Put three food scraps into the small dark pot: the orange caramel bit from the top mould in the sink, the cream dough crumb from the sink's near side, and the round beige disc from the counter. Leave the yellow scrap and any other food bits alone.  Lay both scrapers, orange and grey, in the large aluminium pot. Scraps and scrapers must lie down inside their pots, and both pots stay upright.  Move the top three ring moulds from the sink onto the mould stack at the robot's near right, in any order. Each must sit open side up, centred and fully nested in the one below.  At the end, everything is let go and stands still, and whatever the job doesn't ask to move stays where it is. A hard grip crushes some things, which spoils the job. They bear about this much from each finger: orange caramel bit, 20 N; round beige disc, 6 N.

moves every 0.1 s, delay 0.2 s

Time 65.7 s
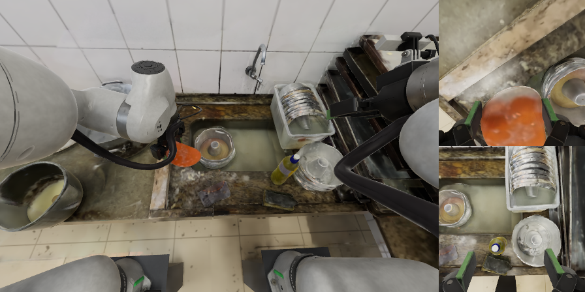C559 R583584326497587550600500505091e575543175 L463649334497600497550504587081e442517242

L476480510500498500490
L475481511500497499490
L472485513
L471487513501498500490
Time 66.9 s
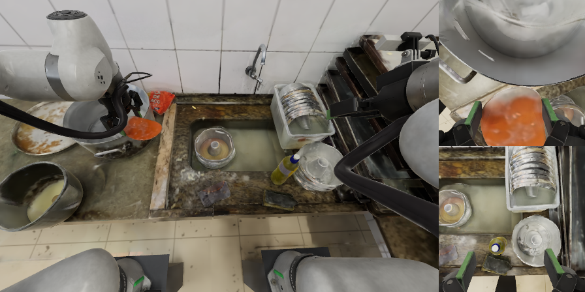C559 R583584326497587550600500505091e575543175 L428634350499600499541502591081e436517243

L468500516
L468500514501498500490
L469500514
L468500515501498500490
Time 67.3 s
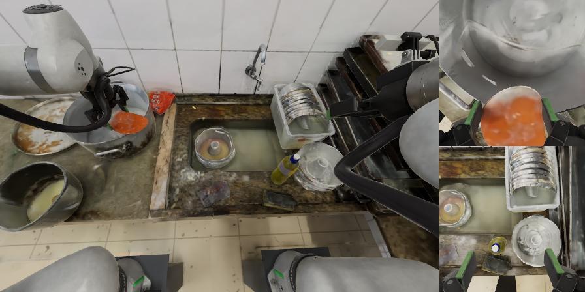C559 R583584326497587550600500505091e575543175 L415634356499600499538501592081e431518249

L469504516500497500490
L469508514
L478519510
L487528507
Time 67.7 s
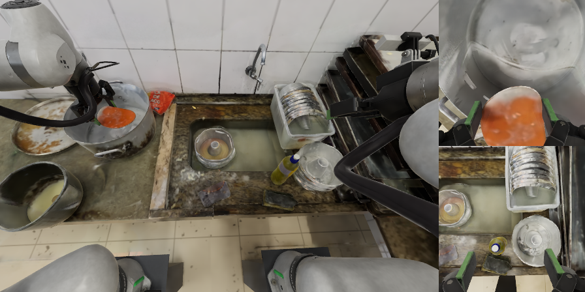C559 R583584326497587550600500505091e575543175 L402635361500600500535500594081e425520255

L496535504
L497535503
L498533502
L499534502
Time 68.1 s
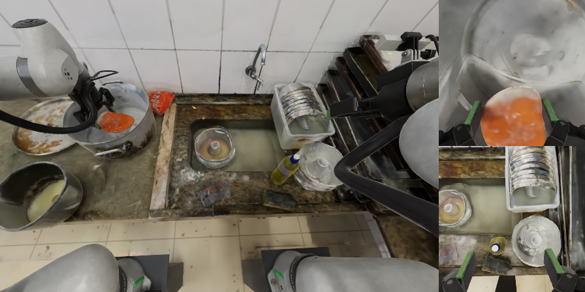C559 R583584326497587550600500505091e575543175 L398647363500600500535500594081e419523262

L499535501
L498535501
L498533502
L498530502
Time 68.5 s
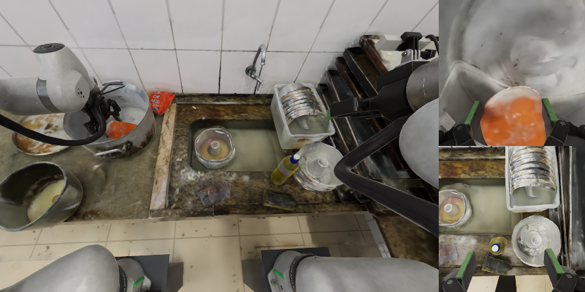C559 R583584326497587550600500505091e575543175 L398661363500600500535500594081e415527268

L499521502
L498516502
L498514502
L498515502
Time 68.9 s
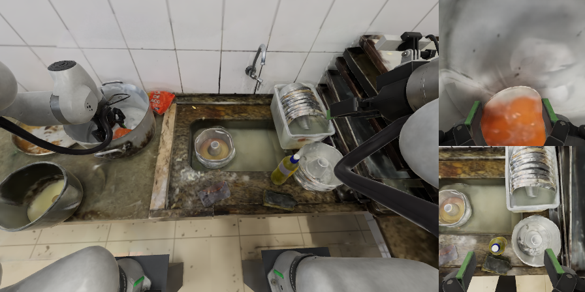C559 R583584326497587550600500505091e575543175 L398672363500600500535500594081e412531274

L499513502
L499509502
L499508502
L498509502
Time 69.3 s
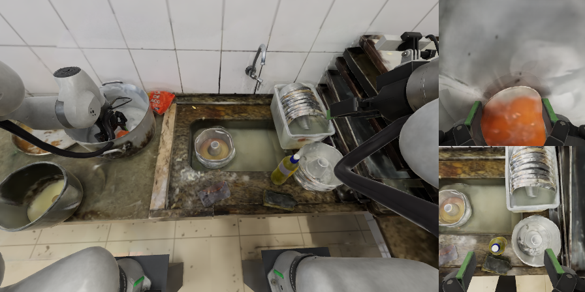C559 R583584326497587550600500505091e575543175 L398677363500600500535500594081e411534277

L498509502
L498508502
L499506501
L499504501
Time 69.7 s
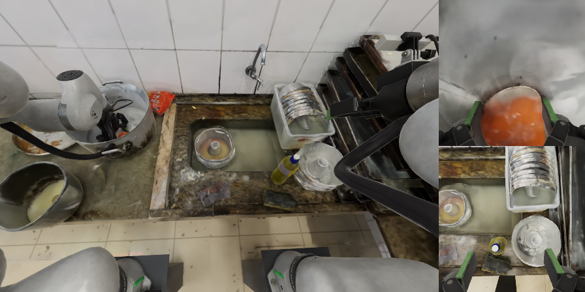C559 R583584326497587550600500505091e575543175 L397680363500600500535500594081e410535278

L499502501
L499501501
L498501501
L498501501
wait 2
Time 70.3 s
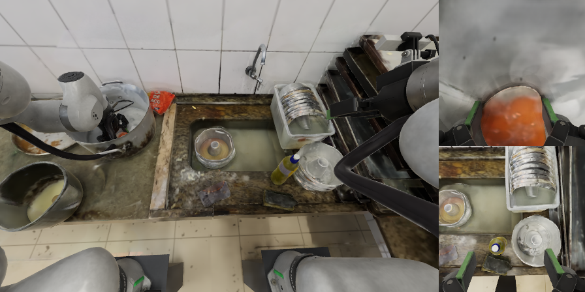C559 R583584326497587550600500505091e575543175 L397681363500600500535500594081e410536279

L500500501500499500514
L500500500500499500509
L500492500500500500509
L500484500
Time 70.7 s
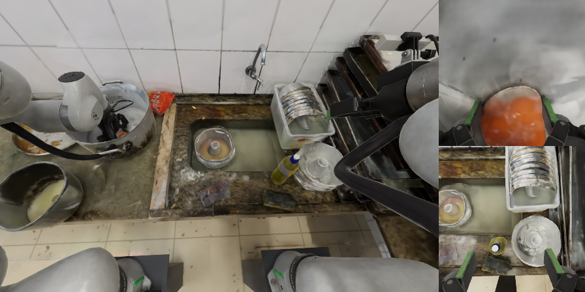C559 R583584326497587550600500505091e575543175 L397681363500600500534500594086e410535279

L500467499
L502457498
L502449497
L502447496
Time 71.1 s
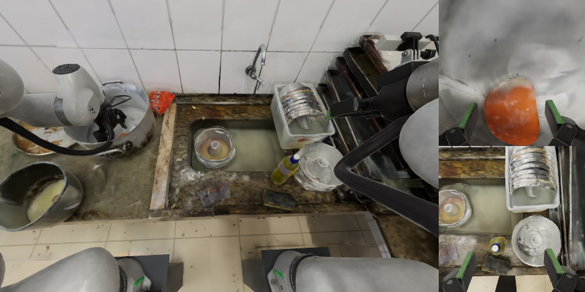C559 R583584326497587550600500505091e575543175 L397672364499600500534500594090e413532275

L505453495
L508460494
L512469494500508499500
L512473493500516499500
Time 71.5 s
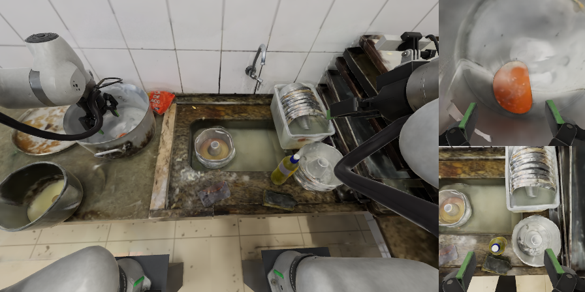C559 R583584326497587550600500505091e575543175 L398651363499600500534500594090e419524264

L514475491500518499500
L516475490500518499500
L518475489500518499500
L519475488499519499500
